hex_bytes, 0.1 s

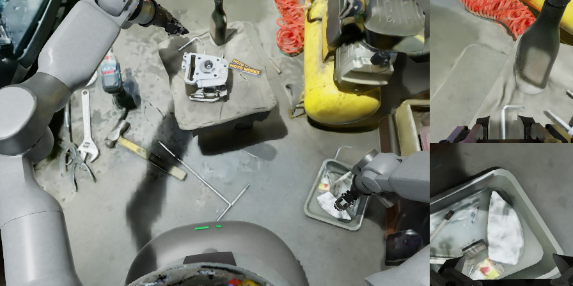R 434 1087 165, 6 100 -7, -76 0 -65, 97. L -95 824 634, 42 83 36, 66 0 -75, 31. Camera 1252, 0 95 31, 100 0 0

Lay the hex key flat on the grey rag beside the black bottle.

80080080080080080000087180374480D7FA8073FC
